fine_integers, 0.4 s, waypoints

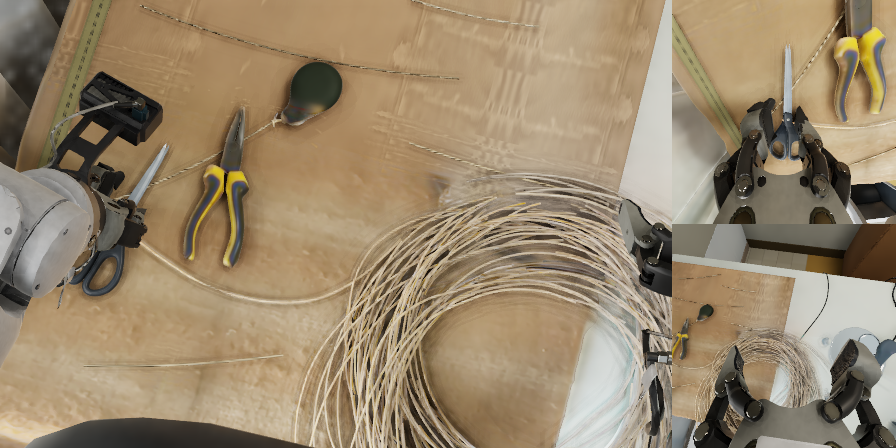R 454 -236 232, 79 14 -59, 18 -98 1, 121. L 381 255 14, 32 -7 -95, -25 -97 -1, 24. Camera 187 -11 1060, 22 6 -97, 25 -97 0
45430,-23578,23191,-27255,-2475,-13832,12060,38149,25491,1391,30407,-3888,5109,2421

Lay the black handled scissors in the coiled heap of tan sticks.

45430,-23578,23191,-27255,-2475,-13832,12060,38149,25404,1401,30390,-3903,5173,619
